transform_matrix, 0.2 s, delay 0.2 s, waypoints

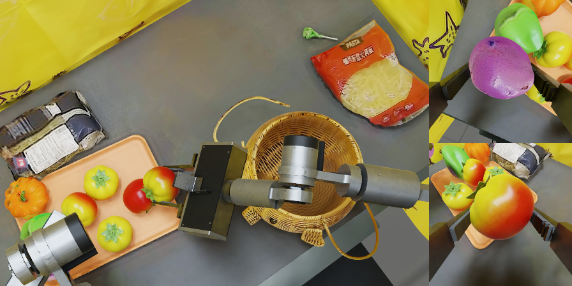R 487 125 111, 54 48 -69, 65 -76 -1, 61. L 488 370 117, 14 12 -98, 45 -89 -4, 67. Camera 287 146 1116, 21 -14 -97, -57 -82 0
right matrix: 0.527 0.653 0.544 0.487 0.440 -0.757 0.483 0.125 0.727 -0.015 -0.686 0.111; gripper: 0.061
left matrix: 0.883 0.446 0.143 0.488 0.433 -0.894 0.116 0.370 0.179 -0.040 -0.983 0.117; gripper: 0.067

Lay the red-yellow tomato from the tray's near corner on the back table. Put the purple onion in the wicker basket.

right matrix: 0.644 0.355 0.677 0.618 0.161 -0.929 0.333 -0.001 0.747 -0.105 -0.656 0.099; gripper: 0.038
left matrix: 0.877 0.456 0.150 0.488 0.441 -0.889 0.121 0.370 0.189 -0.040 -0.981 0.117; gripper: 0.041
